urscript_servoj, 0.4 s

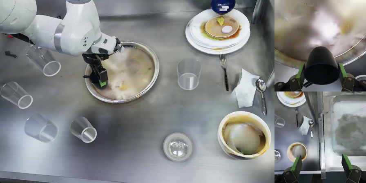R joints -3 -64 -7 -160 -3 125 -7, 346 -361 404, 49 0 -87, 1 -100 0, 87. L joints 11 21 -10 -126 20 144 37, 542 340 63, -3 13 -99, -77 -64 -6, 72. Camera 0 -1 721, 57 21 -79, 13 -98 -17
servoj([-0.0595, -1.1134, -0.1216, -2.7945, -0.0524, 2.1789, -0.1171]) # right
rq_move(0) # right
servoj([0.1984, 0.3662, -0.1692, -2.2074, 0.3425, 2.5067, 0.6459]) # left
rq_move(45) # left

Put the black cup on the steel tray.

servoj([0.1960, 0.4071, -0.1678, -2.1698, 0.3871, 2.5083, 0.5990]) # left
rq_move(0) # left
